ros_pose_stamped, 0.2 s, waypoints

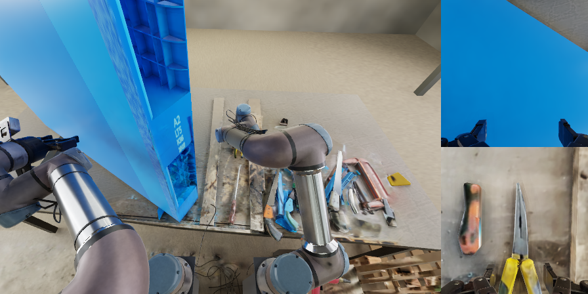R 719 -98 19, -1 -1 -100, -7 -100 1, 62. L 382 579 465, 83 -1 -56, 2 100 0, 87. Camera -63 33 990, 62 -1 -78, 1 -100 2
right_pose: {position: {x: 0.7186, y: -0.0979, z: 0.0190}, orientation: {x: 0.999, y: -0.033, z: -0.003, w: 0.003}}
right_gripper: {position: 0.0624}
left_pose: {position: {x: 0.3822, y: 0.5787, z: 0.4646}, orientation: {x: 0.008, y: 0.883, z: -0.003, w: 0.469}}
left_gripper: {position: 0.0874}

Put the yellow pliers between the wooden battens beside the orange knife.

right_pose: {position: {x: 0.7186, y: -0.0978, z: 0.0707}, orientation: {x: 0.999, y: -0.033, z: -0.002, w: 0.003}}
right_gripper: {position: 0.0619}
left_gripper: {position: 0.0875}
